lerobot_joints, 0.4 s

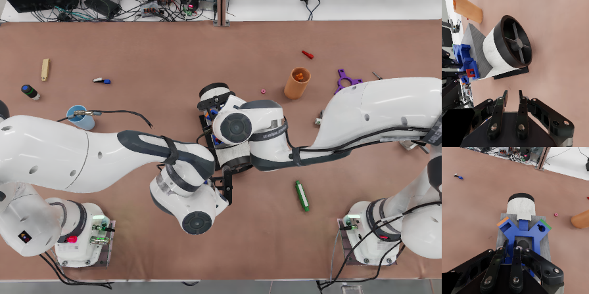R joints 58 12 6 -123 -44 147 79, 317 17 185, 44 11 -89, 35 -94 6, 15. L joints -45 8 -39 -141 63 130 -44, 173 79 130, 61 1 -79, -79 -1 -61, 27. Camera -87 14 1038, 35 0 -94, -1 -100 0
{"right_j1.pos": 58.0, "right_j2.pos": 12.1, "right_j3.pos": 5.6, "right_j4.pos": -123.2, "right_j5.pos": -44.2, "right_j6.pos": 146.7, "right_j7.pos": 79.1, "right_grip.pos": 18, "left_j1.pos": -44.8, "left_j2.pos": 8.3, "left_j3.pos": -39.2, "left_j4.pos": -140.8, "left_j5.pos": 63.2, "left_j6.pos": 130.4, "left_j7.pos": -43.8, "left_grip.pos": 32}

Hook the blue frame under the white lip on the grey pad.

{"right_j1.pos": 58.1, "right_j2.pos": 12.2, "right_j3.pos": 5.6, "right_j4.pos": -123.1, "right_j5.pos": -44.1, "right_j6.pos": 146.7, "right_j7.pos": 78.9, "right_grip.pos": 34, "left_j1.pos": -44.8, "left_j2.pos": 8.3, "left_j3.pos": -39.2, "left_j4.pos": -140.8, "left_j5.pos": 63.2, "left_j6.pos": 130.4, "left_j7.pos": -43.8, "left_grip.pos": 32}
